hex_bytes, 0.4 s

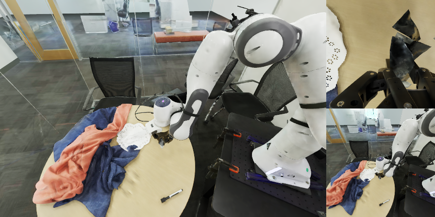R 0 736 435, -1 100 1, 94 2 -35, 29. Camera 805, 1 71 71, 100 -1 0

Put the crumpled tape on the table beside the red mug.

8D77BF97E8157FD832FFF
